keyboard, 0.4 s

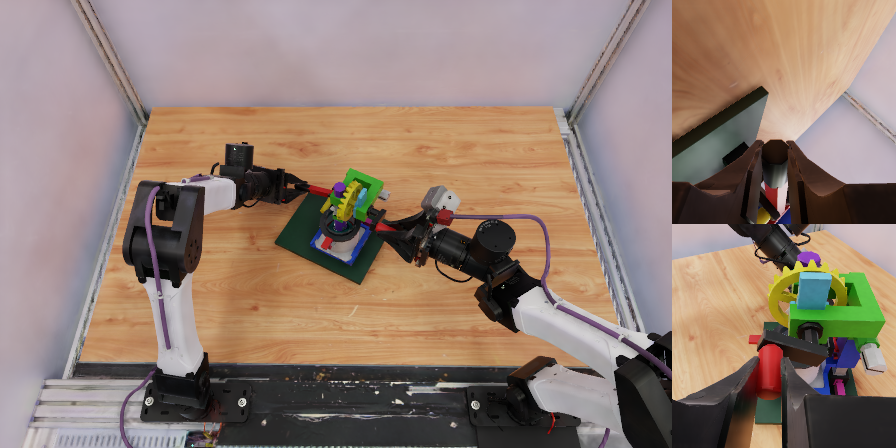R 76 732 430, -87 0 49, 49 -3 87, 16. L -102 902 651, 51 67 54, 16 -69 71, 18. Camera 954, -2 86 52, 100 2 0

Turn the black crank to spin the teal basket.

R> r2 w1 x14 L> d1 r20 w5 i5 j6 x14
